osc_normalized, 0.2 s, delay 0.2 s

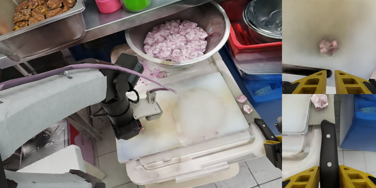R 311 -135 14, 54 47 -70, 65 -76 0, 23. L 200 226 45, -3 -1 -100, -67 -74 3, 10. Camera 51 26 561, 43 35 -83, 41 -90 -17

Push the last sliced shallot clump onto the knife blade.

[0.000, 0.000, 0.000, 0.000, 0.000, 0.000, 1.00, 0.025, -0.014, -0.084, 0.002, 0.149, -0.025, 0.79]
